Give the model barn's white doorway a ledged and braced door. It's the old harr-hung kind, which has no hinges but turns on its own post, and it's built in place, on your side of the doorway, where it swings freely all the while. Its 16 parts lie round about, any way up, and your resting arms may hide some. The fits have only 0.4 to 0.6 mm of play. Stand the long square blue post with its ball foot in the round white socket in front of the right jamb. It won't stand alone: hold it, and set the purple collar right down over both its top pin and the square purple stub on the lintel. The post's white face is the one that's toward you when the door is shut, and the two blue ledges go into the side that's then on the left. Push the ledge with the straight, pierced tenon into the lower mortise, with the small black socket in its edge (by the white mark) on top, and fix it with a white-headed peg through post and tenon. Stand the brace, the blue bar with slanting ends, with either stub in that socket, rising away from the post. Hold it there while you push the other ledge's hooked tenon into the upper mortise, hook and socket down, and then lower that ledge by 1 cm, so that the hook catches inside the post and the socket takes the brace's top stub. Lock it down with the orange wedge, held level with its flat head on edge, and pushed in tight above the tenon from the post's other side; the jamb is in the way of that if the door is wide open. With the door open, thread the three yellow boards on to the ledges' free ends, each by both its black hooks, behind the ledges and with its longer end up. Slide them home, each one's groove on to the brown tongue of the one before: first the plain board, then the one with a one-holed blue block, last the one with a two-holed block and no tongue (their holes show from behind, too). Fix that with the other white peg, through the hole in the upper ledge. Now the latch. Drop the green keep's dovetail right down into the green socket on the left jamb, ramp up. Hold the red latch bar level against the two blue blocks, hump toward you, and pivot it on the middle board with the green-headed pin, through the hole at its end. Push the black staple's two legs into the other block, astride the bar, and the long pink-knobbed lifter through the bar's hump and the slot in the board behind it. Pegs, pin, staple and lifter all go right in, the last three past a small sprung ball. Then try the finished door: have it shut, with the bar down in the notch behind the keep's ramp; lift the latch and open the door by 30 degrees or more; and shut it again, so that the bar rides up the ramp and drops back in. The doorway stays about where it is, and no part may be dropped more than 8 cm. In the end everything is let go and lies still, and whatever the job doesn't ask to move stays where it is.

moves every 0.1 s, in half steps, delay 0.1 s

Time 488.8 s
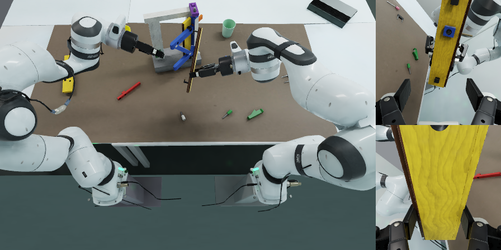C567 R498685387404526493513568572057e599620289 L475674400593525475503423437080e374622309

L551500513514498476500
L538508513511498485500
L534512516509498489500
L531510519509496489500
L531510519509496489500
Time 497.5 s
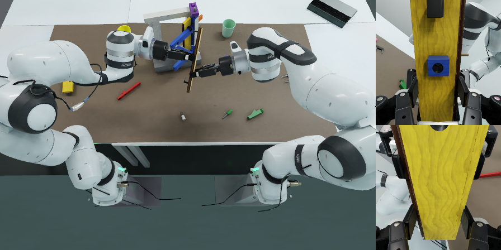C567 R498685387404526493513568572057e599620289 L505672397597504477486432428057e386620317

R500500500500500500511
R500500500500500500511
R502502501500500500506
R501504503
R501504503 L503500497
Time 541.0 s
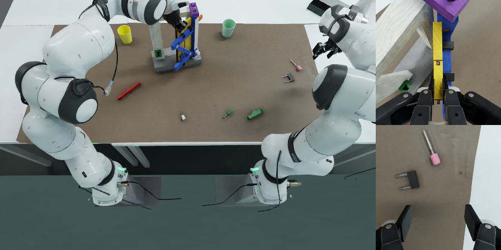C567 R660715432499600510600500508069e606621323 L487684447522594526577500436013e409623327

L498504504
L499504502
L499504502
L500504500
L500504500
L500504500
L500504500
L503504499
L503504499
L503504499
L502504501503500497490
L502504501504500495490
L504504502507500494490
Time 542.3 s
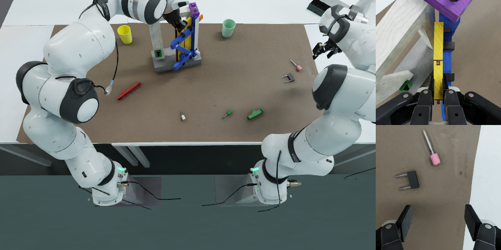C567 R660715432499600510600500508069e606621323 L487684448522594526577500436013e409624327

L504504502508500492490
L504506502510500491490
L504506502510498491490
L504506500508498492490
L505504498507500494490
L505504498506500496490
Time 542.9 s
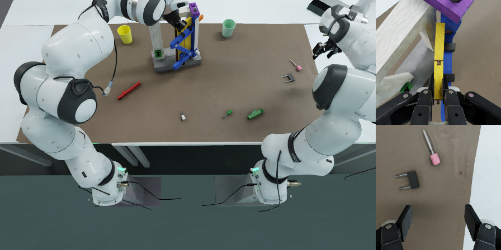C567 R660715432499600510600500508069e606621323 L486684448524593528577500436013e408623327

L505504498506500496490
L505504498506500496490
L505504498506500496490
L505504498506500496490
L505504498506500496490
L505504498506500496490
L505504498506500496490
L505504498506500496490
L505504498506500496490
L501504503503506497490
L498502506503510499490
L494502510501514498490
L490502513501518498490
L489502515500522500490
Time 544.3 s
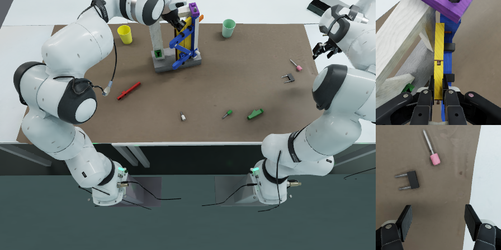C567 R660715432499600510600500508069e606621323 L486684449526593527573500432013e408623327

L489500515500520500490
L494500510499512502490
L496500505499506502490
L499500502
hold
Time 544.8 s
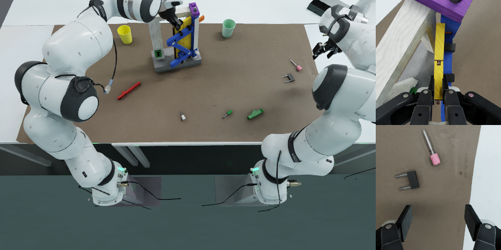C567 R660715432499600510600500508069e606621323 L484684451528593526568500426013e409624328

hold
L500500500500502500514
L500500500500500500512
L501500498500498500512
hold
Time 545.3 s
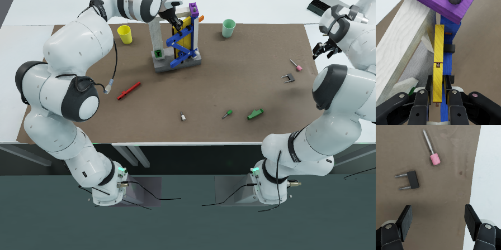C567 R660715432499600510600500508069e606621323 L484686451527593525567500426026e409624329

L501488498
L499480497
L497480497
L498486495
L497492492
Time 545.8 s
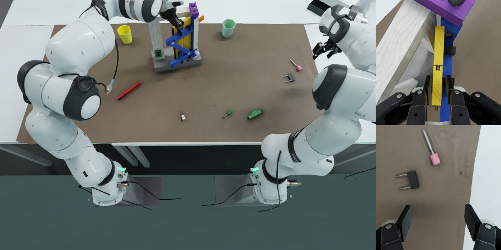C567 R660715432499600510600500508069e606621323 L485685452527593526567501426025e410624329

L498496490
L495498491
L495500491
L494504493
L494506493
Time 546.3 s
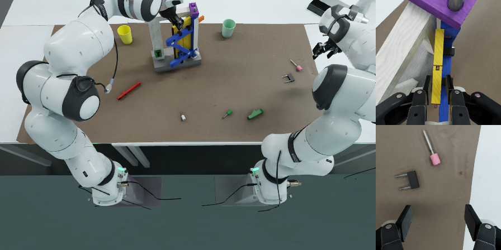C567 R660715432499600510600500508069e606621323 L485683452528592526568500427025e409624329

L496506494
L496504494
L497502497
hold
hold
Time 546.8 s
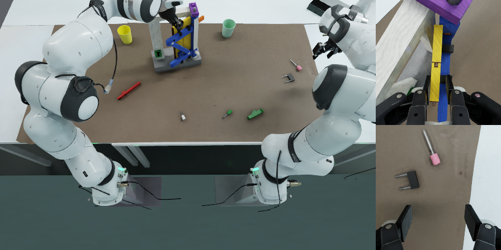C567 R660715432499600510600500508069e606621323 L485684450528593525568499427025e409624328

hold
hold
hold
hold
hold
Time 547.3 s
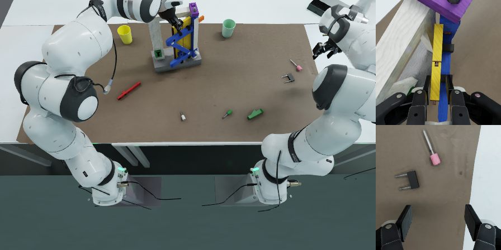C567 R660715432499600510600500508069e606621323 L484684451528593525568500427025e408624328

hold
L493476495
L486450488
L480426481
L474410474
L481430479
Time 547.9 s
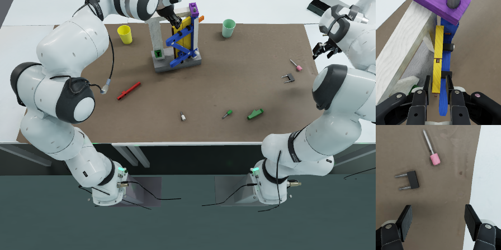C567 R660715432499600510600500508069e606621323 L482677449528592527568501427025e406623326

L489456489
L471496492495496502500
L448526494492490503500
L426542491491486505500
L434534488492490503500
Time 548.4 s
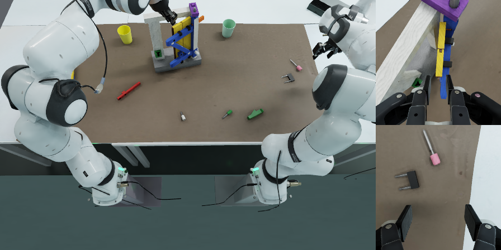C567 R660715432499600510600500508069e606621323 L476675447526593526571500429025e402621323

L429532483493488501500
L425532482494488500500
L416538483494484500500
L433530485494488500500
L430532486494488500507
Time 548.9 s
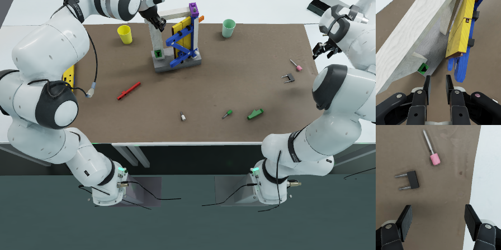C567 R660715432499600510600500508069e606621323 L462682445522594524576498436025e397620320

L426532485496486500507
L417538487496484500507
L434530488496488498500
L430530486496488498508
L426532486494486500508
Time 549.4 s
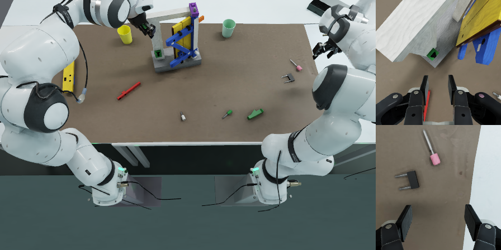C567 R660715432499600510600500508069e606621323 L451688443520595523581497441032e392620317

L415536486494484500508
L430528491496486500500
L428528490496486500508
L426530486496486500508
L417534487496484500508
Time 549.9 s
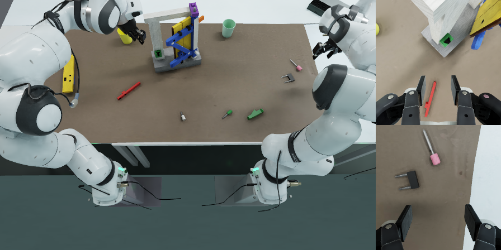C567 R660715432499600510600500508069e606621323 L438694440516596521586497449044e388620314

L430526491496486498500
L428526490496486498511
L425528488496484498511
L415534486496484500511
L430526491496486498500
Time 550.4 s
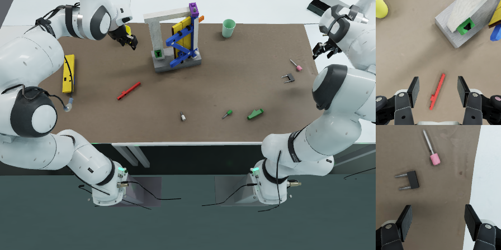C567 R660715432499600510600500508069e606621323 L424702438513597519590496457059e385620311

L428526490496486498508
L425526488496484500508
L414532488496482500508
L430524491496486498500
L426524491496486498508
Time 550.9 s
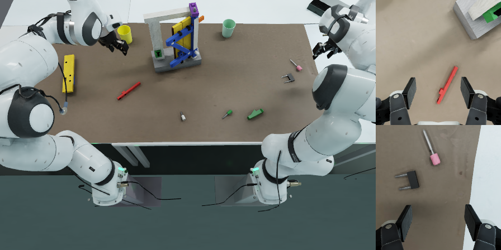C567 R660715432499600510600500508069e606621323 L411709436510598516594496466067e383620309

L422526489496486500508
L411530489496484500508
L430522492498486499500
L428524492496486498500
L423528492496486500500
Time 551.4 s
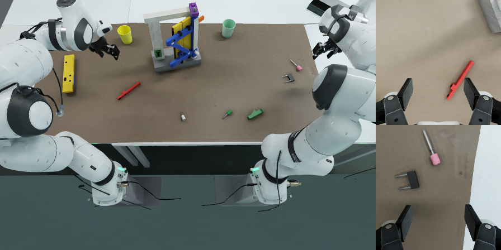C567 R660715432499600510600500508069e606621323 L399715433509599514596495474075e382620308

L411532491495484502500
L426526495497486501500
L424528496497486501500
L419532497495486502500
L406538496494484504500
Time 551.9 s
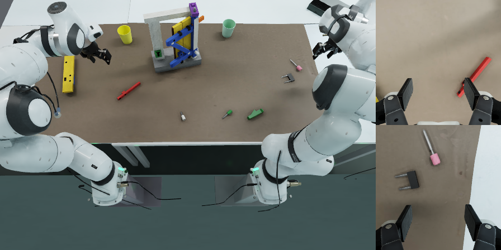C567 R660715432499600510600500508069e606621323 L387721430507599512598495483075e381620308

L419532501495486502500
L416534504494486504500
L412536504494486504500
L401540504493484506500
L415534506494488504500
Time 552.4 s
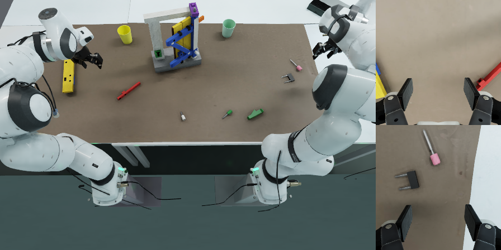C567 R660715432499600510600500508069e606621323 L375726428506599510600495492075e381620309

L412532504494488504500
L408530503494488504500
L397532503494486504500
L413524507495490502500
L408522507495490502500
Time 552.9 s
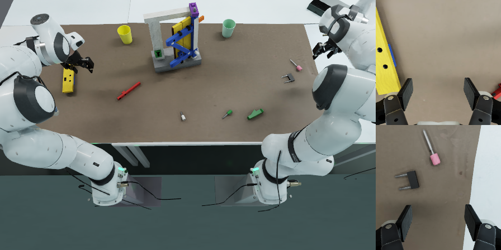C567 R660715432499600510600500508069e606621323 L360733425502600506600498502075e382620313

L406518508493488501500
L398518510493486501500
L410512514496488500500
L418510516496488500500
L428508518496490500500
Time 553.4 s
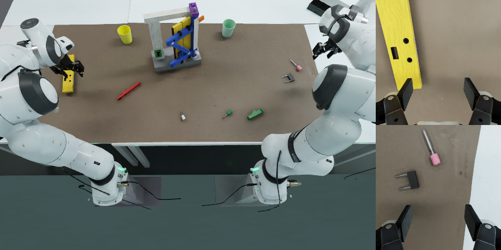C567 R660715432499600510600500508069e606621323 L348737422501600503600499509075e383621317

L432506517496492500500
L438506518496492498500
L443504517496494498500
L449502518496494498500
L454500518
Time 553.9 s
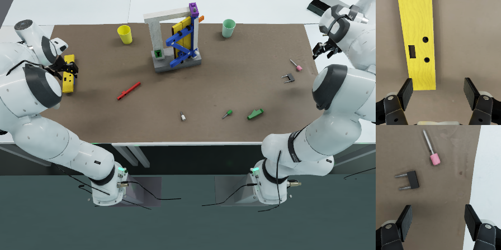C567 R660715432499600510600500508069e606621323 L340739421500600502599500514075e384621321

L458498517
L458498517498496499500
L457498515
L463496517
L469496517
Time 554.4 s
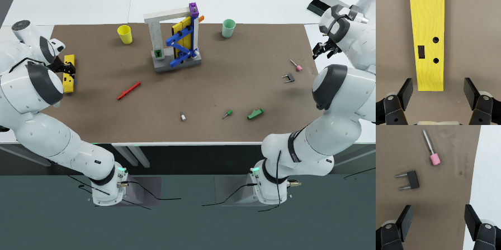C567 R660715432499600510600500508069e606621323 L336740421499600501599501516075e384622324

L473496519
L474494520
L474494520
L474494520
L478496517
